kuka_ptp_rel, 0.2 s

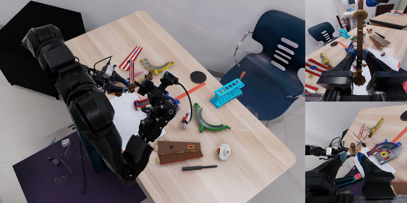R joints 8 30 -11 111 80 10 -69, 260 -26 271, 24 87 -43, 58 -48 -65, 29. L joints 6 -56 54 101 -25 8 -26, 226 64 179, 68 -71 -19, -73 -67 -13, 14. Camera -98 -572 1094, 33 47 -82, 83 -56 1

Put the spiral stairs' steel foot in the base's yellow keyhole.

R: PTP_REL {A1 -0.17, A2 -0.22, A3 0.21, A4 0.17, A5 -0.28, A6 0.10, A7 -0.05}
R: GRIP(29.4)
L: GRIP(0.0)
